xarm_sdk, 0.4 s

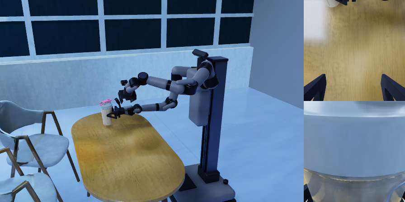R 695 -208 112, 99 10 -3, 10 -100 0, 76. L 600 69 296, 1 -58 -81, -100 -4 1, 61. Base. Camera 944 1687 900, -29 -89 -34, -95 31 0
right.set_servo_cartesian([694.9, -207.7, 111.9, -170.7, -88.5, -3.7])
right.set_gripper_position(715)
left.set_servo_cartesian([600.4, 68.8, 295.7, 179.0, -35.5, -87.2])
left.set_gripper_position(577)
base.move(0.0, 0.0, 0.0)

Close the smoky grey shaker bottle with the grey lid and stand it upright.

right.set_servo_cartesian([704.2, -225.5, 97.8, -171.0, -89.1, -11.2])
right.set_gripper_position(324)
left.set_servo_cartesian([600.2, 69.4, 297.2, 179.2, -35.2, -87.4])
left.set_gripper_position(584)
